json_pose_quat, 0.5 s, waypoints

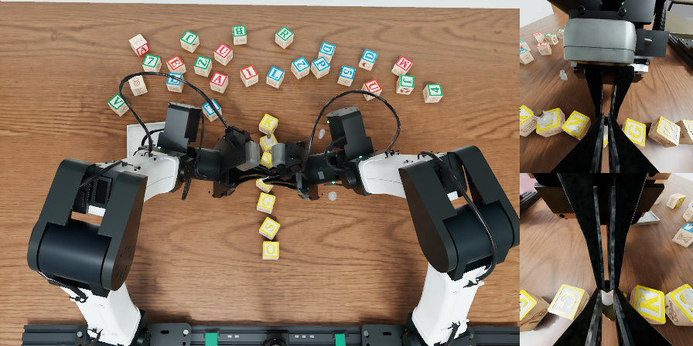R 309 11 45, -2 90 -43, 100 2 -1, 14. L 310 26 73, 2 -91 -41, -100 -5 5, 7. Camera 20 42 877, 34 -1 -94, 0 -100 2
{"right": {"position": [0.309, 0.011, 0.045], "rotation": [0.384, -0.593, -0.604, -0.370], "gripper": 0.014}, "left": {"position": [0.310, 0.026, 0.073], "rotation": [0.391, 0.619, -0.568, 0.377], "gripper": 0.007}}

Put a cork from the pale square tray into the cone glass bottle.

{"right": {"rotation": [0.383, -0.593, -0.603, -0.371], "gripper": 0.010}, "left": {"position": [0.310, 0.027, 0.069], "rotation": [0.394, 0.623, -0.565, 0.371], "gripper": 0.005}}
